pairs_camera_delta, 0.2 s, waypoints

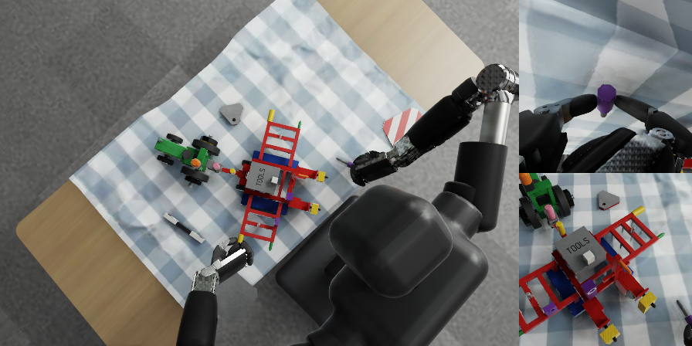R 274 -19 1090, -49 -17 85, -44 90 -8, 14, tips 18 31 144, 0 72 137, -2 40 81, -17 39 79, -33 39 78. L -53 186 1018, 15 -48 86, 97 25 -3, 14, tips 4 33 145, 19 73 135, 14 40 79, 28 40 75, 44 41 72. Camera 1104, 0 -10 -99

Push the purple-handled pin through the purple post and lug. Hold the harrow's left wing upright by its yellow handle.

R: position x=-6 y=+0 z=-26 rotation rx=-0.1 ry=-0.1 rz=+0.2 grip=-14 middle middle_x=+0 middle_y=+0 middle_z=+0 | L: position x=+0 y=-7 z=-22 rotation rx=-5.1 ry=-1.7 rz=+0.2 grip=-14
